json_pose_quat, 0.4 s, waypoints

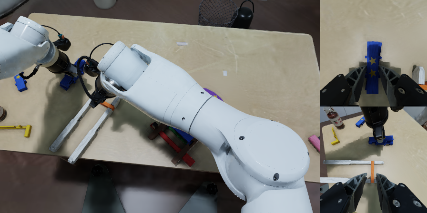R 479 168 110, 16 47 -87, 93 -36 -2, 21. L 579 330 29, 25 -6 -97, -28 -96 -1, 27. Camera 181 -62 745, 41 7 -91, 17 -99 0
{"right": {"position": [0.479, 0.168, 0.110], "rotation": [0.152, -0.797, -0.547, -0.208], "gripper": 0.021}, "left": {"position": [0.579, 0.330, 0.029], "rotation": [0.012, 0.982, -0.139, 0.130], "gripper": 0.027}}

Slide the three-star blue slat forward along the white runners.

{"right": {"position": [0.479, 0.168, 0.111], "rotation": [0.152, -0.797, -0.546, -0.207], "gripper": 0.022}, "left": {"position": [0.578, 0.332, 0.062], "gripper": 0.000}}
